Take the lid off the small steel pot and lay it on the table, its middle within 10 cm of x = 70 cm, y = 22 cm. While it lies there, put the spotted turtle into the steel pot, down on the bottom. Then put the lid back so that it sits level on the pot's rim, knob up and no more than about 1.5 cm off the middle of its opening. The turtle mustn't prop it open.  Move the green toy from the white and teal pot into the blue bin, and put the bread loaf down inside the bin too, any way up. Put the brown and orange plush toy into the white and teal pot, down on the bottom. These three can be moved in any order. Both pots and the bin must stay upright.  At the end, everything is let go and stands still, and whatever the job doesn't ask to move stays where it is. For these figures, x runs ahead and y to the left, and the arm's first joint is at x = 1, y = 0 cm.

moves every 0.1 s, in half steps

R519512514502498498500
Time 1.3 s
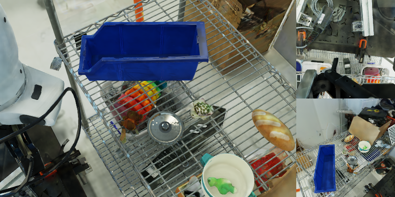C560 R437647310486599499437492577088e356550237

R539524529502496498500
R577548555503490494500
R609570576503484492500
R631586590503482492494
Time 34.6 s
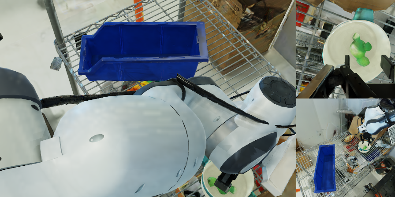C560 R540712320493599491441488420055e458580276

hold
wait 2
R502514500498502502500
R508530499496502504500
R508550497494502505500
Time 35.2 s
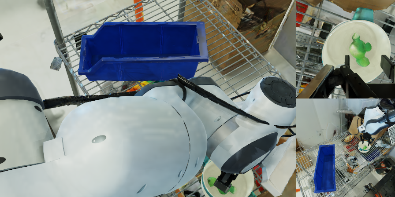C560 R540713320492599490441487420055e459582276

R508566495494502505500
R507570493494502503500
R507568493
R507554493
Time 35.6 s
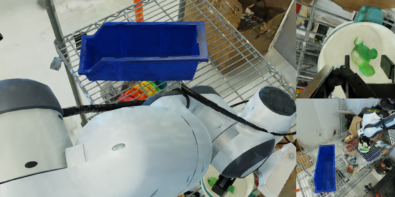C560 R540723319489599488441483421055e462588277

R510542495
R508528495
R504520496
R504512496
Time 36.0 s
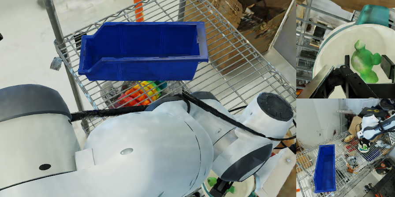C560 R539727319488598487441482422055e463592278

R506508497
R508504499501500494460
R508504499501500494460
R508504499501500494460
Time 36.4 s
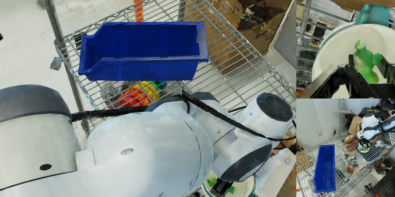C560 R539727318488598487441482422042e463592278

R508504499501500494460
R506504497502500496460
R502504498502500498460
R498504496500500498460
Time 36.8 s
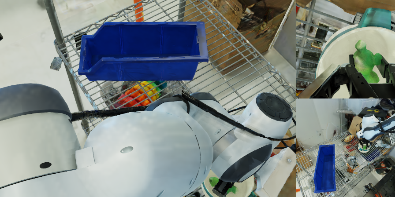C560 R540727319490599487440484421041e463592278

R496504496
R494504497
R494504497
R494504497
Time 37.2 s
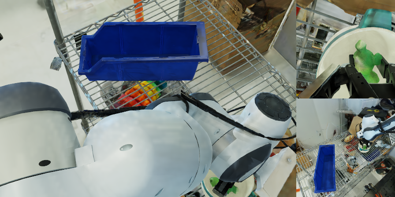C560 R541727319490599487440484421041e463592279

R492482497
R488458495
R490408497
R492358499
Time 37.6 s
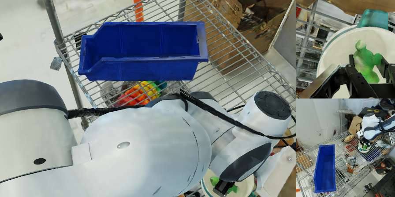C560 R541726319491599487440484421041e462590278

R487316509502512502490
R473296516502524504490
R450306547504534504490
R434326572504538504490
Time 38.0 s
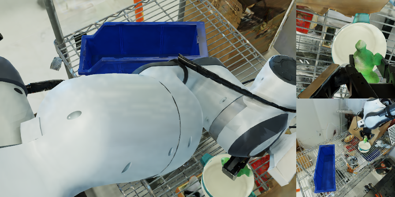C560 R544702322494599489433488427041e456577278

R415374608504540504490
R406414635502540504490
R401452652502540504490
R402474658502540504490
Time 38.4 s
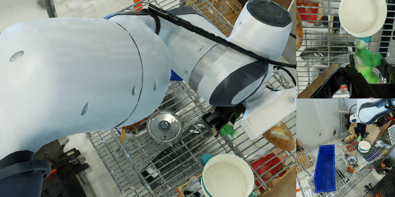C560 R533686343496600493418492443041e448569284

R408484655504540504490
R416486652504542502490
R424486654506542499490
R430486659506542499490
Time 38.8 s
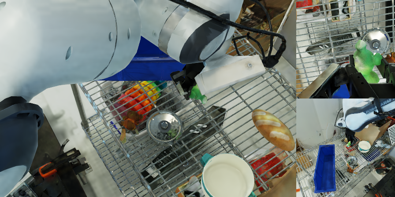C560 R519686366496600495408494461041e444569293

R435490665506542499490
R439494668506542499490
R439498668506542499490
R439500668506542499490
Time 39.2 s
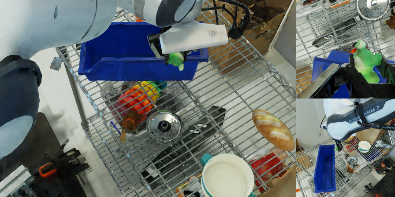C560 R508685390499600498402499481041e440573303

R446504654504538500490
R451506641504534502490
R467512603500526504490
R480514570499520506490
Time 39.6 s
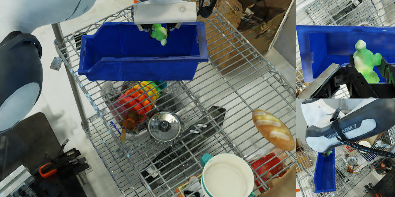C560 R500687410503600501400503496041e437580313

R495510537499514506490
R501502516499508508490
R502494504497506508490
R500488502497504508490
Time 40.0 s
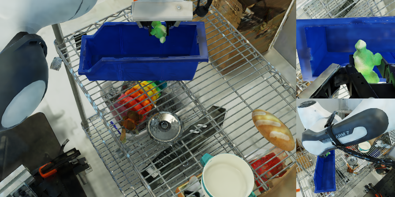C560 R500689413503600501400503500041e437584316

R496488500497502508490
R492488501497502508490
R492492501499500508490
R492496501
